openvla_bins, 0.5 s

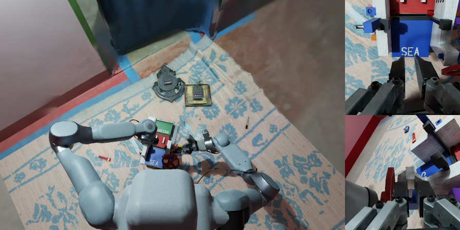R 9 222 1361, -93 25 29, 15 -45 88, 10. L -122 178 1324, 0 38 93, 97 21 -8, 13. Camera 1555, 0 -35 -94

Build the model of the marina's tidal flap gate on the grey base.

128 131 130 124 127 130 0 128 128 128 128 128 128 33
